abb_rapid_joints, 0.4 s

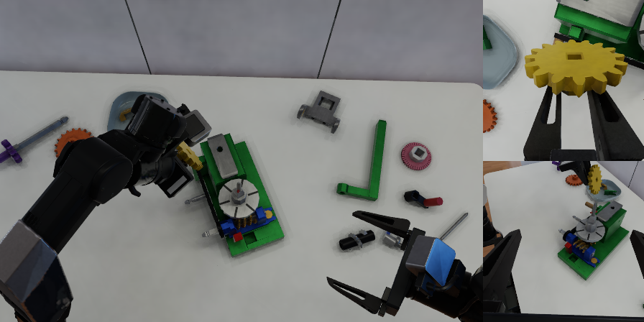R joints 21 61 -58 13 43 -11, 188 -138 303, 41 88 -23, 90 -43 -1, 96. L joints -35 115 -124 68 6 19, 360 125 176, 42 -22 -88, -73 -66 -18, 24. Camera 71 4 894, 38 1 -93, 3 -100 0
T_ROB_R: MoveAbsJ [21.3,60.6,-58.5,12.7,42.8,-11.1], vmax, fine, tool0;
T_ROB_R: g_MoveTo 96.1;
T_ROB_L: MoveAbsJ [-34.7,115.3,-124.1,68.5,6.4,18.6], vmax, fine, tool0;
T_ROB_L: g_MoveTo 23.8;

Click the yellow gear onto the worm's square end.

T_ROB_R: g_MoveTo 97.2;
T_ROB_L: MoveAbsJ [-40.5,111.0,-112.7,71.0,8.4,20.9], vmax, fine, tool0;
T_ROB_L: g_MoveTo 0.0;
